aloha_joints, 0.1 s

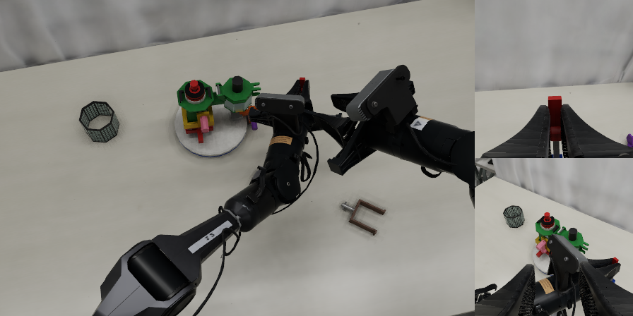R joints -2 72 -66 48 48 -59, 341 -169 345, 65 57 -50, 65 -76 0, 33. L joints -53 146 -114 -62 -34 38, 495 -176 162, 91 -39 -15, -34 -90 26, 9. Camera -6 9 986, 42 -5 -91, -13 -99 0
[-0.918, 2.553, -1.992, -1.082, -0.593, 0.658, 0.09, -0.038, 1.254, -1.145, 0.837, 0.829, -1.028, 0.33]

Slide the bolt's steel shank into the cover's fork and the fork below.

[-0.959, 2.750, -2.285, -1.319, -0.960, 0.936, 0.00, -0.038, 1.254, -1.145, 0.837, 0.829, -1.028, 0.33]
